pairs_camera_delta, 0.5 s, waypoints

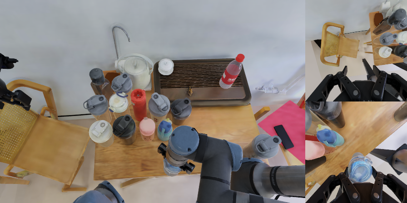R 83 239 828, 0 45 89, 81 53 -27, 77. L -458 20 709, -1 45 89, 100 6 -2, 87. Camera 997, 0 -45 -89

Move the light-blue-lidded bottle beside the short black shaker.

R: position x=+10 y=-35 z=+12 rotation rx=+0.0 ry=+0.0 rz=+0.2 grip=-40 | L: position x=+0 y=+0 z=+0 grip=+1
